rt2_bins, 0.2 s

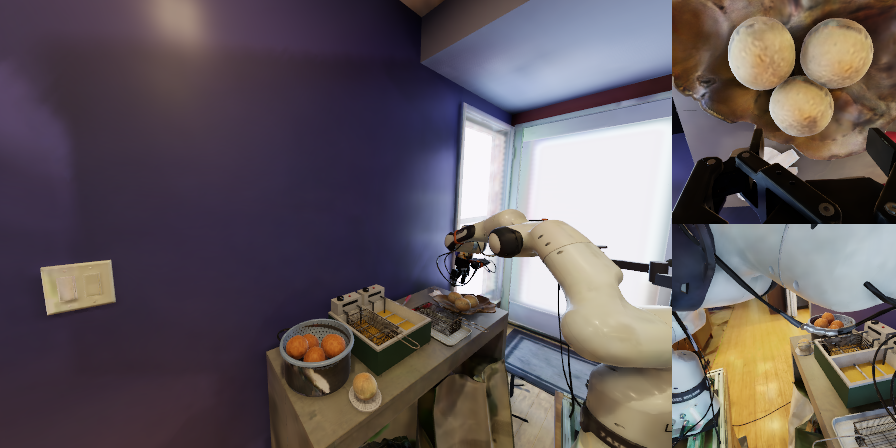R 498 -612 136, 13 -2 -99, 23 97 1, 87. Camera 135 714 637, 70 -70 -12, -71 -71 -1

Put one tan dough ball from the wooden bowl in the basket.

0 131 127 101 128 128 131 1
